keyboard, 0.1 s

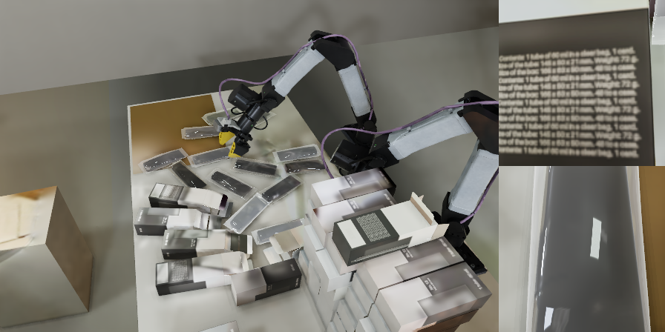R -77 825 990, -61 74 -30, -44 0 90, 73. L 247 812 654, -43 82 -38, -40 21 89, 83. Camera 859, 0 68 74, 100 0 0

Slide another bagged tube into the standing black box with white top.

R> d1 f1 x1 L> f1 w1 q1
